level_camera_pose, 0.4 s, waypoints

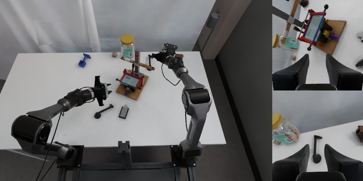R 164 781 706, -20 57 80, 94 33 1, 29. L -147 805 479, 56 57 60, 9 67 -73, 34. Camera 951, 1 87 50, 100 -1 0
R541695427480557580594533501029 L463701370556557560509567427034

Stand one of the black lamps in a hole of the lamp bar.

R531721439466566567588548497029 L450718344549571552543532416035
